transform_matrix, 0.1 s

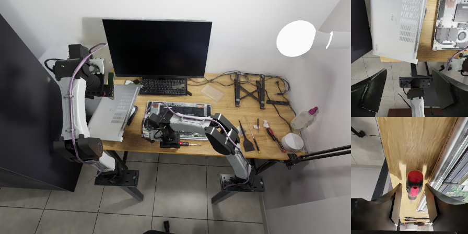R 189 19 24, 0 -2 -100, 100 6 0, 43. L 275 350 307, 45 -1 -89, -1 -100 1, 87. Camera -198 17 945, 51 2 -86, 4 -100 1
right matrix: -0.060 0.998 -0.003 0.189 0.998 0.060 -0.019 0.019 -0.018 -0.004 -1.000 0.024; gripper: 0.043
left matrix: 0.894 -0.007 0.448 0.275 -0.001 -1.000 -0.014 0.350 0.448 0.012 -0.894 0.307; gripper: 0.087

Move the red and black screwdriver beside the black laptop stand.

right matrix: -0.034 0.999 0.000 0.192 0.999 0.034 -0.011 0.018 -0.011 0.000 -1.000 0.016
